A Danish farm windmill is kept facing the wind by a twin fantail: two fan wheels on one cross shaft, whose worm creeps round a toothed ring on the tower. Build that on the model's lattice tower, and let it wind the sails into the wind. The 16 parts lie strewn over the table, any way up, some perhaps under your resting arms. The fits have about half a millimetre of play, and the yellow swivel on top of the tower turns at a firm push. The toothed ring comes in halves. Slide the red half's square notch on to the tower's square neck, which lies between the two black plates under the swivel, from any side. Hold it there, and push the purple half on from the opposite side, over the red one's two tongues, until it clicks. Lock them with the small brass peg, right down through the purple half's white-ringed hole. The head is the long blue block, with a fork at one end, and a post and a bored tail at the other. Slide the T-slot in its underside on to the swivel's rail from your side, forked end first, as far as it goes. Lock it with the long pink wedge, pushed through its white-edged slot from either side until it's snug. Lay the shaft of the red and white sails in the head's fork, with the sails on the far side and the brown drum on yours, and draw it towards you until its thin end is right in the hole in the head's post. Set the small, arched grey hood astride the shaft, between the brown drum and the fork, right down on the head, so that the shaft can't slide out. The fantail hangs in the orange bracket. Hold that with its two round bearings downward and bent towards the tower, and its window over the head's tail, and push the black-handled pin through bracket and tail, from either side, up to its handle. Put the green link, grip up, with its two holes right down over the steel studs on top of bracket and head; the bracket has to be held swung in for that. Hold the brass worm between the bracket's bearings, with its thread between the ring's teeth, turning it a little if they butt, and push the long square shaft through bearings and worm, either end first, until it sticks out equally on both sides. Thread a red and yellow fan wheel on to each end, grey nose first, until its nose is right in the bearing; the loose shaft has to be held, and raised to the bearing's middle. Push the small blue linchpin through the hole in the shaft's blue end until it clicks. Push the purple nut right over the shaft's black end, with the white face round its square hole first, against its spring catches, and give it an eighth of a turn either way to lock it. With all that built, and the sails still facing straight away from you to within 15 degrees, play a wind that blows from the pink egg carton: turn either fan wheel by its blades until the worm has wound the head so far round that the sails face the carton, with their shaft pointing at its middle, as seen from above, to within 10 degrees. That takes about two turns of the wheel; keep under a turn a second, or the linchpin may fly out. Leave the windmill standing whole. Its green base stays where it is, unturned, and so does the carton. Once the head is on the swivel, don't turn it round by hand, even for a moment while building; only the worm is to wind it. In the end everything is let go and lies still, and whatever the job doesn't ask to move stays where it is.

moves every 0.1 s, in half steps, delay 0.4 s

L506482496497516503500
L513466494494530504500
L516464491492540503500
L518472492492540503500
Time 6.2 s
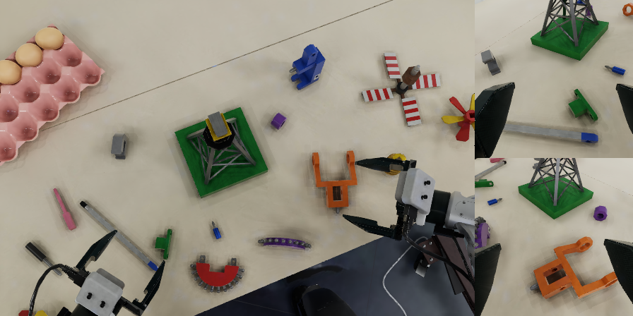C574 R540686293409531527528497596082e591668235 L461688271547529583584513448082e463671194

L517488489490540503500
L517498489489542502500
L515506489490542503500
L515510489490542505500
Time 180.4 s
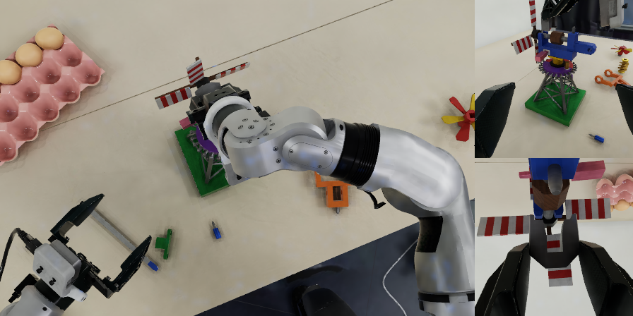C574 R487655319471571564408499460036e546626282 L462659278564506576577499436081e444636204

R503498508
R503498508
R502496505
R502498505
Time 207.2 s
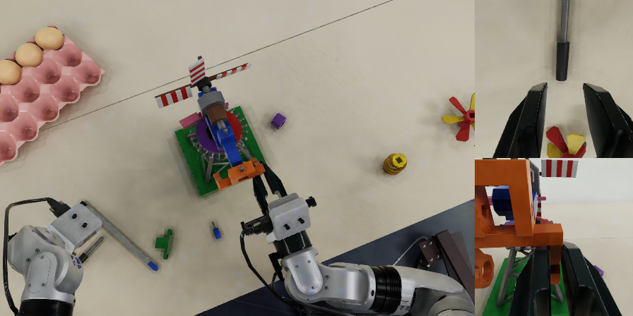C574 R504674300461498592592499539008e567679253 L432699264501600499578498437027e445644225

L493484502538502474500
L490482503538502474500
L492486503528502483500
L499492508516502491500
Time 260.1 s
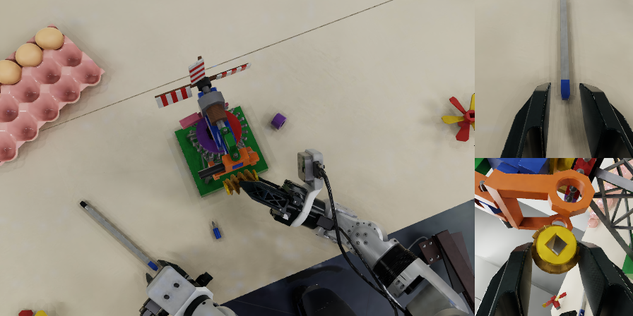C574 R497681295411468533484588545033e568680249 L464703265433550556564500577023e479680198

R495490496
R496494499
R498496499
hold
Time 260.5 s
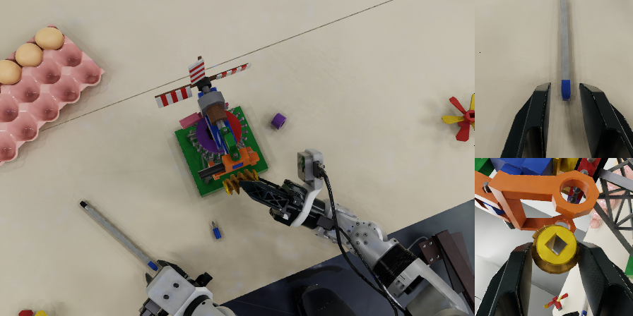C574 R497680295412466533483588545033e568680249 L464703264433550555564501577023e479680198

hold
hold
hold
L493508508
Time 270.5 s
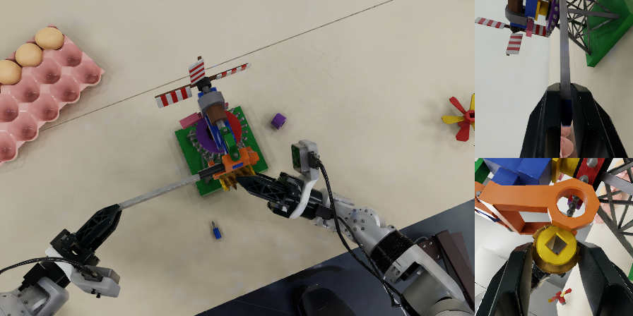C574 R496680297410466527480588544033e566679253 L454680285563514576510596475008e448653226

R500498504
hold
hold
hold
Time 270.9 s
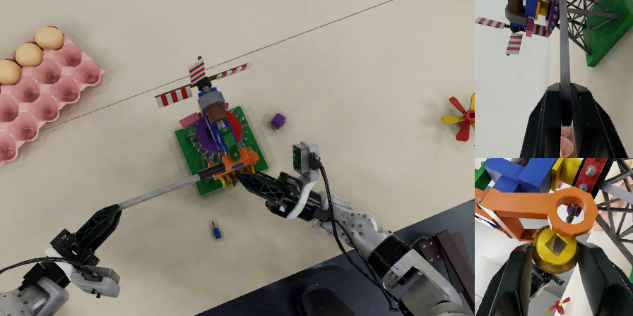C574 R496680298412465532481587545033e566679252 L454680285563514576510596475008e448653226

hold
hold
R499498504
R497500507
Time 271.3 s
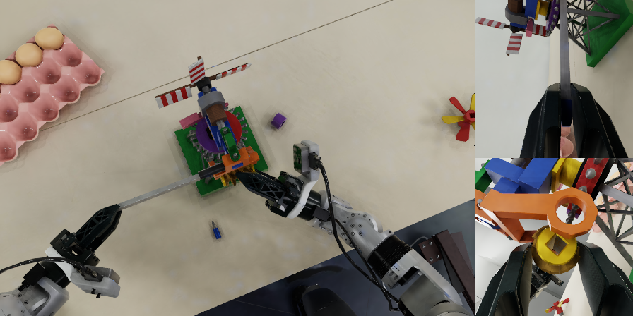C574 R496680298412465532481587545033e565679252 L454680285563514576510596475008e448653226

R495500509
R495502509
R496500509
R496500509
R495502509502498501490
R495502509
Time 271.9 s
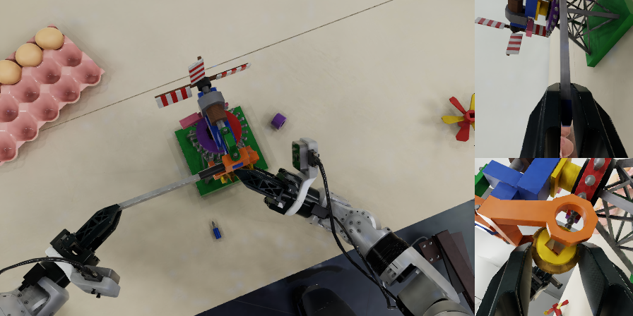C574 R495679300412465532482587545033e565679253 L454680285563514576510596475008e448653226

R495502509
R495502509
R496502505
hold
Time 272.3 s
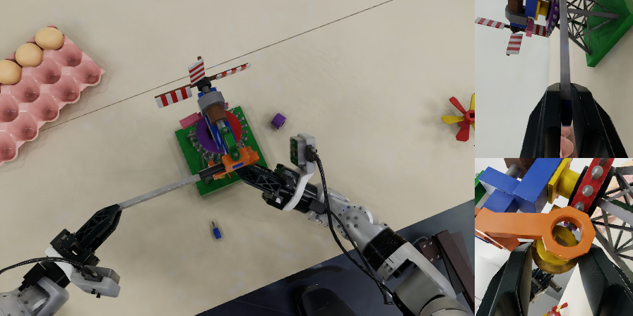C574 R494679302412464532481587546033e563679255 L454680285563514576510596475008e448653226

hold
hold
hold
hold
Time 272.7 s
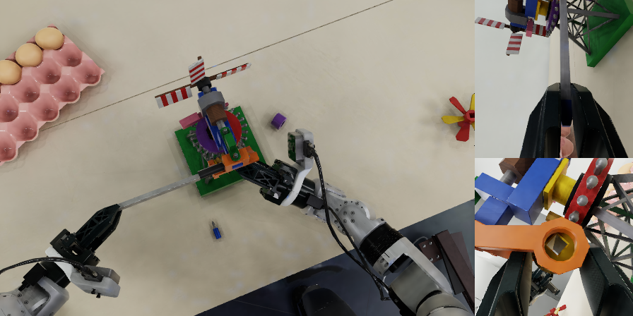C574 R494679303412464532481587546033e562678256 L454680285563514576510596475008e448653226

L502498501
hold
L503496503
L500498504501498503493
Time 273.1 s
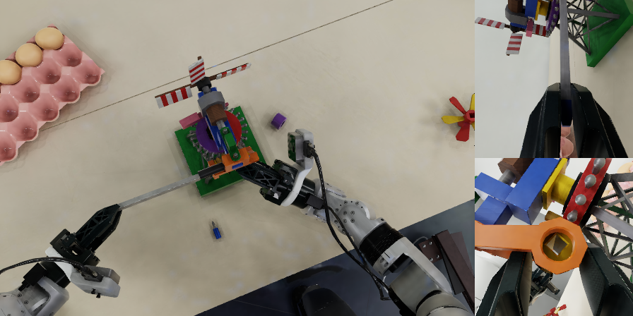C574 R494679303412464532481587546033e562678256 L454680285563514576510596475008e448653226

hold
L499496502
L499496502
L501496503
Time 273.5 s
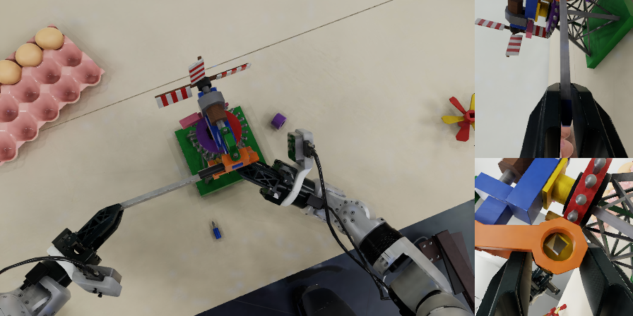C574 R494679303412464532481587546033e562678256 L455680285563514576510596474008e448654225

L501498503501498503493
L501498503
L503496503
L501496503
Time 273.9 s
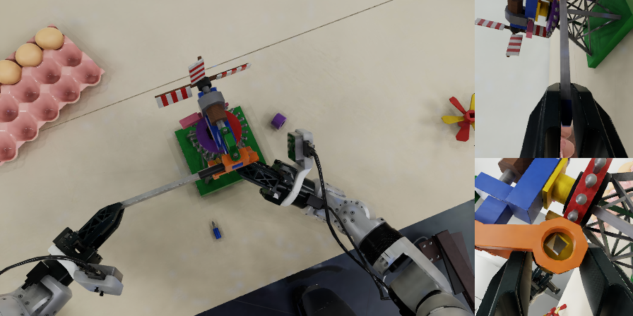C574 R494679303412464532481587546033e562678256 L455680286563514576510596475008e448654224

Le497492501
hold
hold
hold
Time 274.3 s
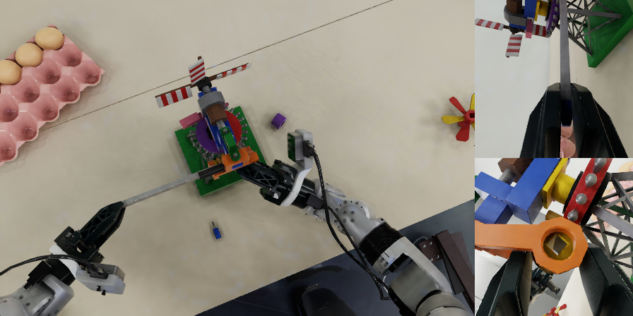C574 R494679303412464532481587546033e562678256 L456680286562514577509596475008e447654223

hold
hold
hold
hold
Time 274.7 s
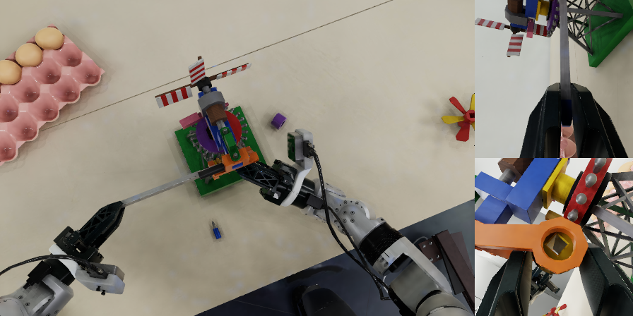C574 R494679303412464532481587546033e562678256 L456680286562514577509597475008e447653223

hold
hold
hold
L502498501
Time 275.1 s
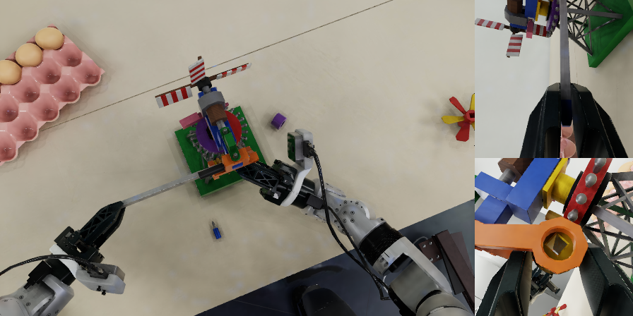C574 R494679303412464532481587546033e562678256 L456680286562514577509596475008e447653223

hold
L502500501
L502502501502500501493
hold
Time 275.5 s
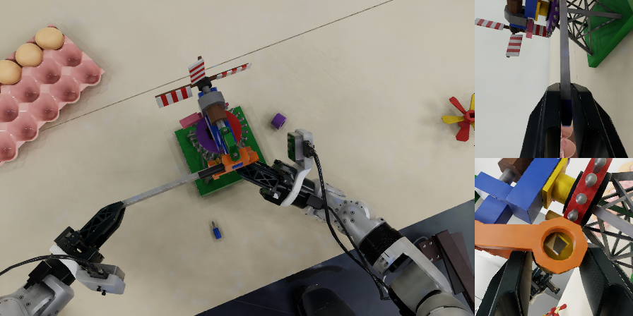C574 R494679303412464532481587546033e562678256 L456680286562514577509597475008e447653223

L504502500
L504504500
L506500500
L504498501
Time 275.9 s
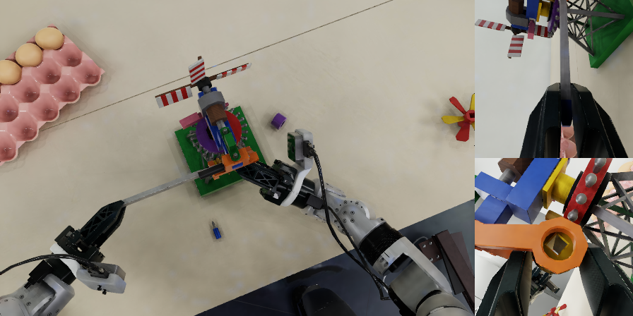C574 R494679303412464532481587546033e562678256 L456679286562513577509597476008e447653223

L506498502
L506498502
L506500502
L507500503
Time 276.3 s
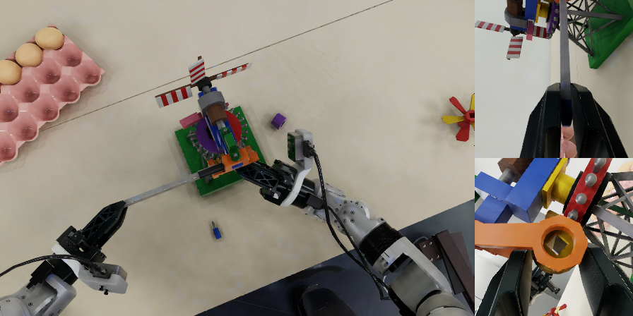C574 R494679303412464532481587546033e562678256 L457680286562514577508597476008e447653222

L507500503
L509500504
L507500503
L507500503
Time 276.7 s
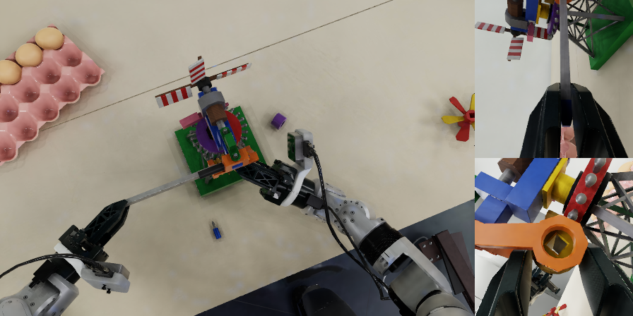C574 R494679303412464532481587546033e562678256 L457680287562513577508597477008e447654222

L509498504
L509500504
L509498504
L507500503
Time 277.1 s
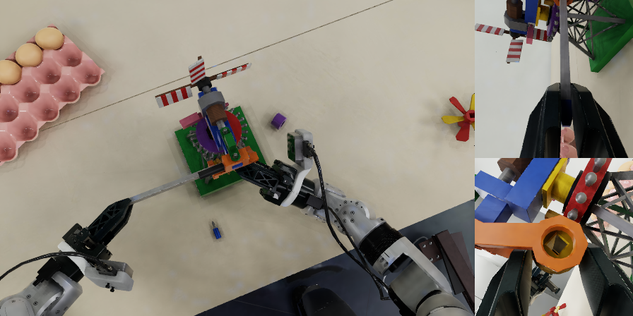C574 R493679303412464531481587546033e562678256 L459680287562513577508597476008e447654221

L507500503
L507500503
L507500503
L506500502
